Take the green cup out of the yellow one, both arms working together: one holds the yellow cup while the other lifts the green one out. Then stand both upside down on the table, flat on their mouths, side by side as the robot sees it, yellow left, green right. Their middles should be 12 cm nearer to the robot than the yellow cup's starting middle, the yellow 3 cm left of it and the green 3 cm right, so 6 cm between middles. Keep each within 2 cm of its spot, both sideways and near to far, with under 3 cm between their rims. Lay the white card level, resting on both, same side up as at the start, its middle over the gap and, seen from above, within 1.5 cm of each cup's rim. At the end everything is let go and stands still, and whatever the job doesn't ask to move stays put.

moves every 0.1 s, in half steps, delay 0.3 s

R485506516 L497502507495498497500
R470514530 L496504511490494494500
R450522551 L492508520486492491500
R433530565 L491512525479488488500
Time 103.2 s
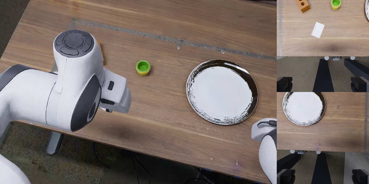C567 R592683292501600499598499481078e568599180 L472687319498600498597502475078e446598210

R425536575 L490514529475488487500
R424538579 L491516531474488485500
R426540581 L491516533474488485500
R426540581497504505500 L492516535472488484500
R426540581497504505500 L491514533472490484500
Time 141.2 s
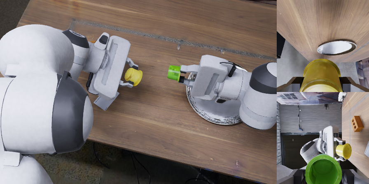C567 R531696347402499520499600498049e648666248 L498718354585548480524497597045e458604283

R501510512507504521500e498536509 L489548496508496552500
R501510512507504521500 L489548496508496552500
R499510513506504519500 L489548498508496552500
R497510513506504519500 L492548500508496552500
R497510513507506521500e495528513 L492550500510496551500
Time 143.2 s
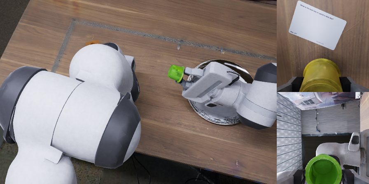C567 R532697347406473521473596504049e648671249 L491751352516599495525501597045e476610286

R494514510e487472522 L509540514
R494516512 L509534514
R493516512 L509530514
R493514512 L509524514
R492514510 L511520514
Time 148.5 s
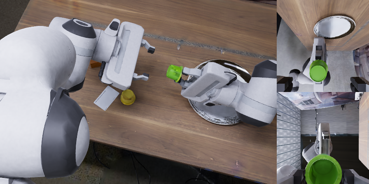C567 R531699348406474522475597506049e646665252 L512696355594529480521498598077e457600276

L497486486497504495500
L497486486497506495500
L497486486497506495500
L497486486497506495500
L497486486497504495500
L497486486495504495500
L497488486497504497500
L497490488
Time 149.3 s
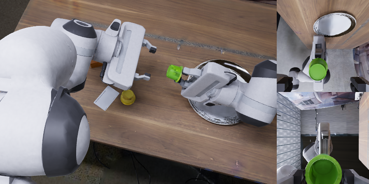C567 R531699348406474522475597506049e646665252 L512695355594527480521498598077e458601276

L497490488
L497492488
L497492488
L497492488
L497492488
L497492488
L498492490
L496494493
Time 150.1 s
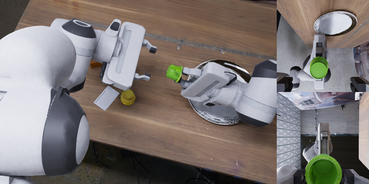C567 R531699348406474522475597506049e646665252 L512695354594526479522499598077e457601276

L496496493
L495496495
L495498495
L495498495
L524504488
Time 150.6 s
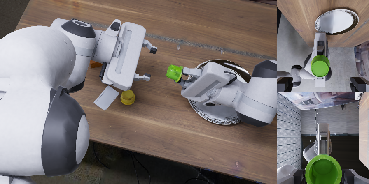C567 R531699348406474522474597506049e646665252 L513694354594525478523499597077e458601276

L553512480
L553512482
L569522478
L577528478
Re497488505 L560524484
Re495486505 L546522487501496504500
L531518491501496504500
L521514495501496504500
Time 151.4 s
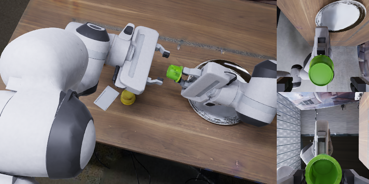C567 R531699348406474522474596506049e646665252 L525696350594524476525499597077e460601277

L518514496501496506500
L514512497501496506500
L512510497501496506500
L510508498501496504500
L508508498501496504500
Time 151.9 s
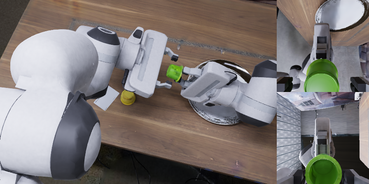C567 R531699349406473522473596505049e645665252 L528697349594524476525500597077e462601277

R498504500 L508508498501496504495
R498504500 L508508498501496504495
R498504500 L508508498501496504495
L505508497501496504495
L503506495501498504495
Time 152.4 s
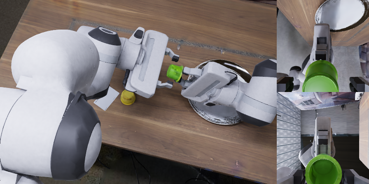C567 R531699348406474522475597506049e645664252 L529697349594524476524500597067e462601277

L499502496500498502495
L498498499502498501495
L496498499502498500495
L498498499502500500495
L498496499500500500495
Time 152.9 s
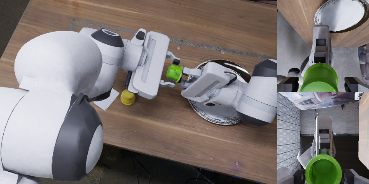C567 R531699348406474522475597506049e645663253 L530699349594525478523500597048e462601277

L498496499500500502495
L496496501502500501495
L496496499500500502495
L496496501500500502495
L496496501502500501495
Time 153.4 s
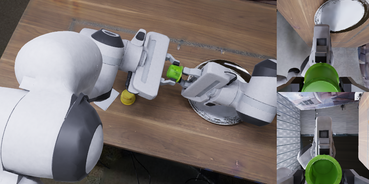C567 R531699349406474522475597506049e645663253 L530699349594525478523500597040e462601277

L496496501500500502495
R498498500500500502516 L496496501500500502508
R498498500500500502516 L496496501
R500498500500500502509 L496496501
L496496499
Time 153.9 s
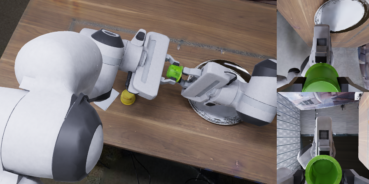C567 R531699348406474522475597506056e645663253 L530699349594525478523500597040e462601277

L496496499
L496496499
R502500501 L496496499
L498494499
R522504499 L484494502501500506500
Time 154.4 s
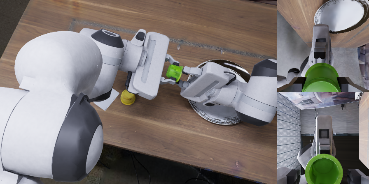C567 R531699348406474521475597506064e645663253 L530699349594525478523500597040e462601277

R540510495 L470492505503500512500
R550514493493502489500 L452502505506500525500
R552518492488504476500 L438512506507502539500
R547518489483504463500 L439526502509502547500
R540520487479502454500 L444536497509502549500
R536520486478502448500 L455548492508500552500
R534520486475502444500 L462556488508500552500
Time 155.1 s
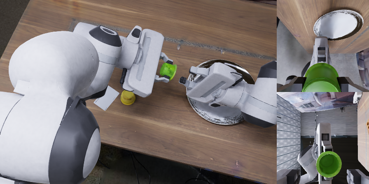C567 R537701349406477525477597504064e646660250 L523701352589541480523498597040e462600274

R534522486475504444500e450358481 L469560489508500554500
R534524488475504444500 L473562488508502554500
R537526489475506444500 L475562489508500554500
R536526494473508445500 L477562489510500551500
R534526496473508445500 L479564490510500551500
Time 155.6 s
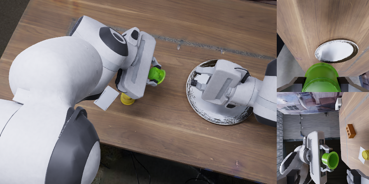C567 R543704349404504529502600494064e642644247 L516712352571569484523499597040e463599271

R533528499473508445500 L480568492510500551500
R531530501475508444500 L482572494508500554500
R531532503474508442500 L485576495508500554500
R534536506474508442500 L487578497508500554500
R537534510475508444500 L485578499510498553500
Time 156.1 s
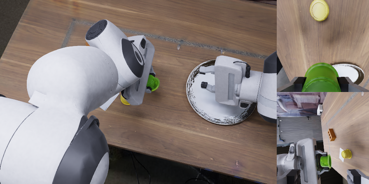C567 R549708350410531530526595481064e631627247 L511723351544589491523498597040e467600271

R538532514477510444500 L484580502510498553500
R537526520477512446500 L484580504510498553500
R536522521480512449500 L487590505507498539500
R532516521483512453500 L491594506506498525500
R529510518487510460500 L490592509504498518500
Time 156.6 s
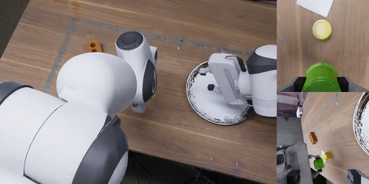C567 R554714351423558526550580468064e616614249 L509735350512599497524500597040e474603275

R524504515491510469500 L489574513503498512500
R526508516488510468500 L491564516502498510500
R529512518488512464500 L496554517501498506500
R524510517488510468500 L499542515
R521508518490510467500 L501538512
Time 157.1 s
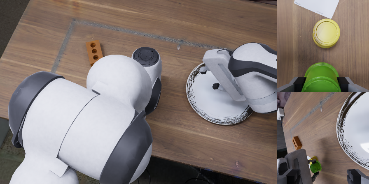C567 R557717353437575522564566460064e603609252 L508749348502600499524500597040e481609281

R521506518490510467500 L502534510
R523506519490510467500 L502530510
R518500514495510477500 L504526507
R516498515495510479500 L504524507
R518500514493510477500 L504524507
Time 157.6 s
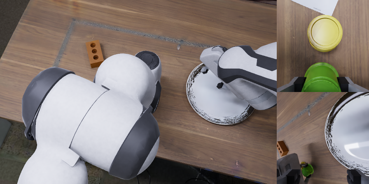C567 R560721356452586516574550454064e596608255 L508753349500600500524500597040e484612284

R520504514492510473500 L502526508
R515502513492508475500 L502526508
R511498510494506483500 L502522508
R508492506495506489500 L502518508
R507490504498506492500 L502516508
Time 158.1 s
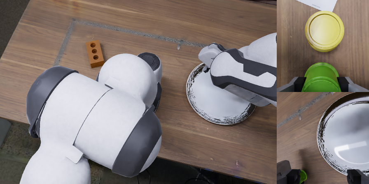C567 R562723358464592514578538450064e592608257 L508755349500600500525500597040e485613285

R507490503499504494500 L502514508
R507490503499504494500 L501514506
R504490501499504496500 L501514506
R504490501499504496500 L501514506
R504490501499504496500 L501514506
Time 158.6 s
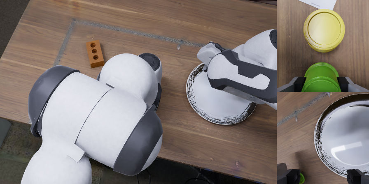C567 R563724358466593513578535449064e591608258 L508756349500600500525500597040e485614286

R504490501499504496500 L501514506
R504490501499504496500 L501514506
R504490501 L501512506
R502492500 L503506503
R502496500 L502502501
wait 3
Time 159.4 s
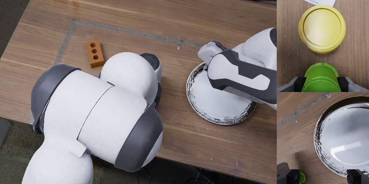C567 R563722359468594513578534448064e590607257 L508758350500600500524500597040e485615287

R500502500500500498514 L500500500500500500539
R500502500500500498514 L500500500500500500539
R498502500500500498507 L500500500500500500526
hold
L500478500
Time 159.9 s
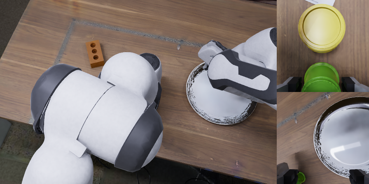C567 R564722358468594513578534447079e590607257 L508758350500600500523500597075e485615287

L500456500
L500426498
L497400497
L491384490
L488408482
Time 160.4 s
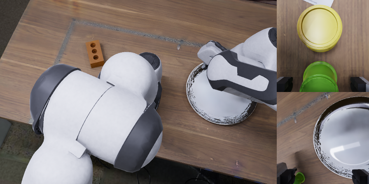C567 R563722358469594513578533447078e590607257 L509755352501600501523499597077e484614286

R487502499 L472412478497502505500
R475504498 L458414477495502505500
R467506497500500498500 L446410480495502505500
R448508496499502496500 L428416482495502505500
R436512496499502494500 L414428483497502505500
